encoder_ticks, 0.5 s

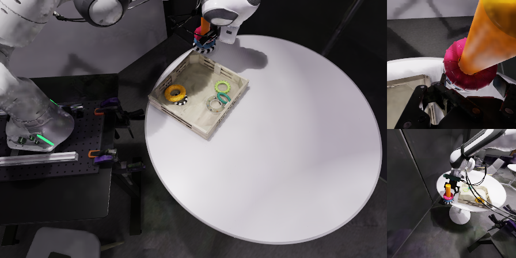R joints 18 55 9 -76 27 121 60, 603 384 64, -30 42 -86, 80 60 1, 87. Camera 469 -437 826, 4 45 -89, 100 -8 0
2248,2676,2145,1186,2361,3420,2729,87

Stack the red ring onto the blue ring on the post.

2248,2675,2145,1185,2359,3420,2730,88
